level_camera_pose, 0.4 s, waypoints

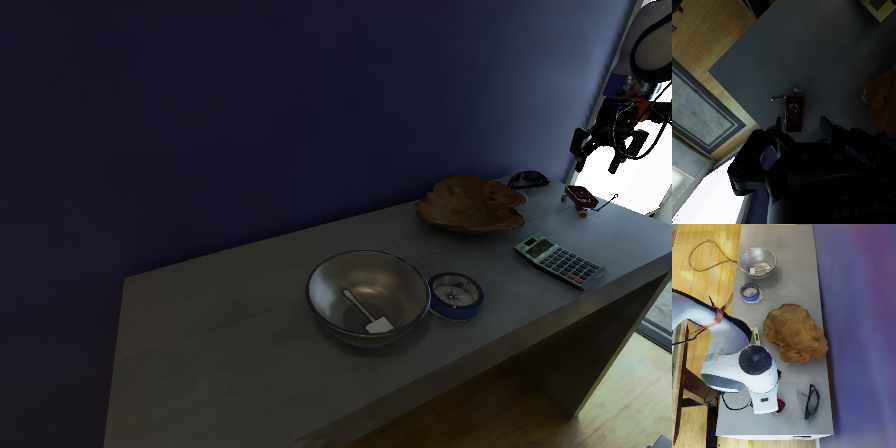R 629 320 749, 1 100 0, -98 1 17, 70. Camera 436, -1 53 85, 100 2 0
R657580437501600500402501517070

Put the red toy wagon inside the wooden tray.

R658581441500600500401500516070
